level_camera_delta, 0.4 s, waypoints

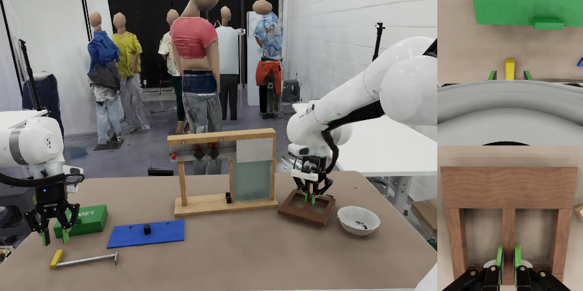R 293 553 848, -6 99 -12, -84 1 54, 17. L -487 529 656, 7 93 -36, 98 0 20, 47. Camera 581, -2 37 93, 100 4 0

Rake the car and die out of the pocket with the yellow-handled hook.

R500510500502500500483 L500500499501500500499
